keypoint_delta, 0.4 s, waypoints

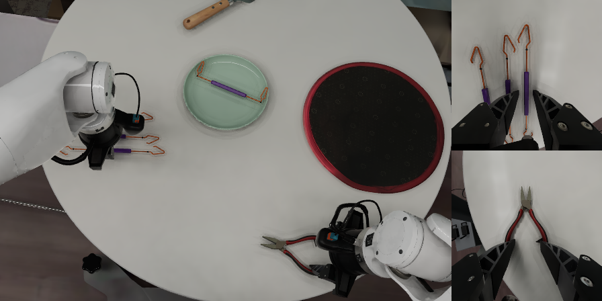R 212 851 126, -32 94 9, 28 0 96, 49. L -195 850 334, 0 100 0, -2 0 -100, 25. Camera 865, 4 93 36, 100 -5 0

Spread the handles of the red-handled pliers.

R500500500499500496501499504 L500502499500500496501500505
